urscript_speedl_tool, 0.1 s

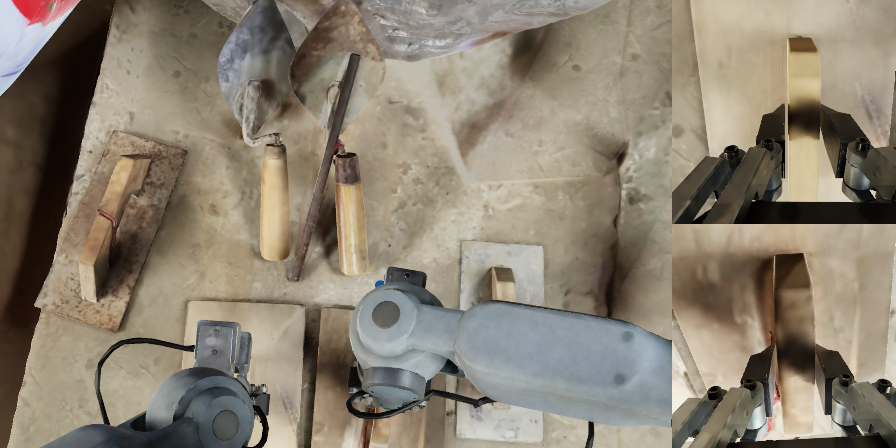R 59 1151 156, 0 99 -10, 99 -1 -17, 26. L -119 1155 170, 1 98 21, 100 0 -6, 23. Camera 1189, 0 95 32, 100 0 0

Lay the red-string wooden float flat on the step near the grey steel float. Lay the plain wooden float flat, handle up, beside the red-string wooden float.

speedl(in_tool([0.000, 0.000, 0.000, 0.00, -0.01, 0.02]), a=5) # right
rq_move(109) # right
speedl(in_tool([-0.001, -0.006, -0.002, -0.01, -0.01, 0.02]), a=5) # left
rq_move(109) # left
